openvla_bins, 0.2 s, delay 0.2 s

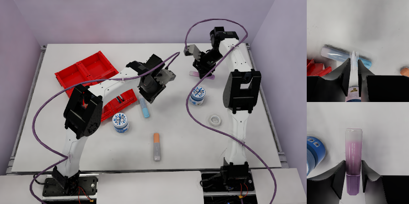R 227 -133 1102, -45 36 82, 24 -83 50, 25. L -11 -12 1038, 28 29 91, 62 67 -40, 14. Camera 953, 1 -51 -86

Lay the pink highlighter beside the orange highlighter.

122 141 115 130 123 110 0 120 124 124 128 119 112 0
